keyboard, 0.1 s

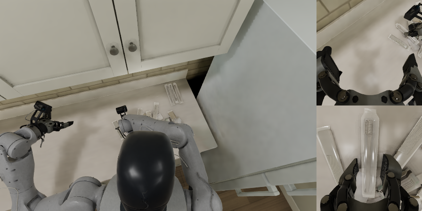R -180 1094 436, -15 91 38, 93 0 37, 44. L -478 811 354, 32 58 75, 92 -2 -39, 121. Camera 1120, 2 88 47, 100 -2 0

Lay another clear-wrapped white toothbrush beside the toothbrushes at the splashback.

R> f2
